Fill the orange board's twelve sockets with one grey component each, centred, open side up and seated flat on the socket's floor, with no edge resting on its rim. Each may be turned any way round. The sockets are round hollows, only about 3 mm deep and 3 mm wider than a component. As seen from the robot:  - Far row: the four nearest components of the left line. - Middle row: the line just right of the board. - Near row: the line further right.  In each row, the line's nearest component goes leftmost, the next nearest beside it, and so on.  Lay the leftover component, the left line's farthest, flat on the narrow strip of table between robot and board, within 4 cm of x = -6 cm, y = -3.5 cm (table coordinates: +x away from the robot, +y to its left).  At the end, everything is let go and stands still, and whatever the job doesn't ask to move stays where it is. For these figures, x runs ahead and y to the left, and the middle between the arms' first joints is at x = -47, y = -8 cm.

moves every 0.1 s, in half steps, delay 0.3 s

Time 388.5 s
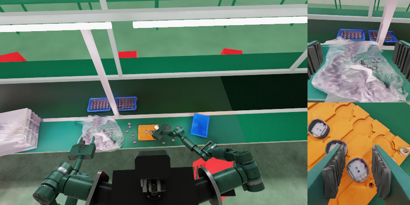C555 R502856420453575547571500571039e586777338 L383792378497536593600496505080e388773237

hold
R507486498
R513472493
R546474473503506502500
R583482458506510505500
R603494448506514505500
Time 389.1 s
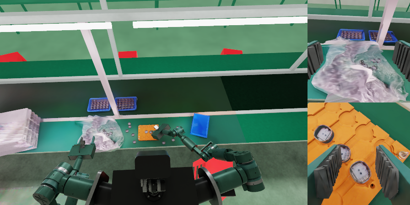C555 R502851420452574547570500571038e590779334 L383792378497536593600496505080e388773237

R614504444508520506500
R608506445508518506500
R604510444505514506500
R580510458505510504500
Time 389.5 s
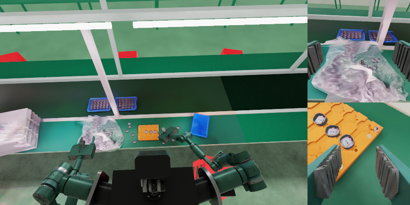C555 R523848410455569556578500562038e605787319 L383792378497536593600496505080e388773237

R559514472503506502500
R535518484498504499500
R516518495494502495500
R506512499495502496500
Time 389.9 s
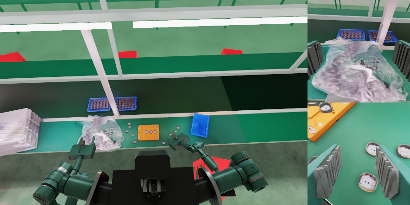C555 R540850401458566562583500556038e618790304 L383792378497536593600496505080e388773237

R500508503
R499504502
hold
hold
